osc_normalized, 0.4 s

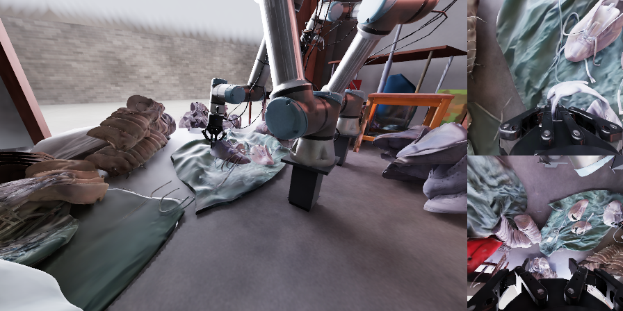R 377 -323 614, 47 3 -88, -1 100 3, 87. L 466 350 168, 9 13 -99, -63 -77 -15, 9. Camera -170 880 449, 63 -68 -38, -74 -67 -1

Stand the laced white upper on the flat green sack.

[0.000, 0.000, 0.000, 0.000, 0.000, 0.000, -0.99, 0.002, 0.006, 0.002, 0.000, 0.000, 0.000, 1.00]
